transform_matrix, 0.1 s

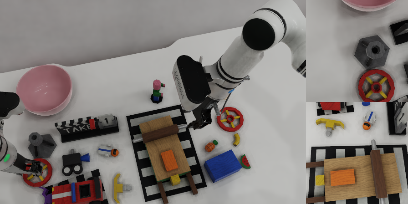R 395 -98 124, 4 25 -97, 100 0 5, 34. L 366 296 100, 6 -1 -100, -32 -95 -1, 32. Camera 111 68 804, 45 -11 -89, -25 -97 0
right matrix: -0.011 0.999 0.045 0.395 0.967 0.000 0.254 -0.098 0.254 0.046 -0.966 0.124; gripper: 0.034
left matrix: 0.944 -0.325 0.059 0.366 -0.325 -0.946 -0.006 0.296 0.058 -0.013 -0.998 0.100; gripper: 0.032

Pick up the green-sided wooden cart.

right matrix: -0.036 0.999 0.011 0.393 0.966 0.032 0.256 -0.092 0.255 0.020 -0.967 0.123
left matrix: 0.942 -0.334 0.026 0.362 -0.334 -0.942 -0.006 0.297 0.026 -0.002 -1.000 0.098
